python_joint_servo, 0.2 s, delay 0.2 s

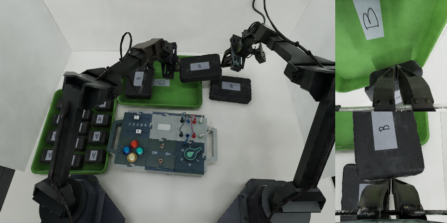R joints 0 39 -16 22 62 87, 534 -213 106, 8 36 -93, 99 -11 5, 0. L joints -26 49 -28 -17 49 -99, 535 -23 76, 21 -36 -91, 96 -10 26, 0. Camera -3 0 746, 44 3 -90, 1 -100 -2
right.servo_j([0.007, 0.686, -0.287, 0.379, 1.087, 1.516])
right.gripper.move(0.000)
left.servo_j([-0.456, 0.862, -0.497, -0.304, 0.848, -1.722])
left.gripper.move(0.000)

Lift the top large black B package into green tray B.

right.servo_j([0.211, 0.813, -0.496, 0.373, 1.121, 1.684])
left.servo_j([-0.408, 0.833, -0.513, -0.405, 0.911, -1.556])
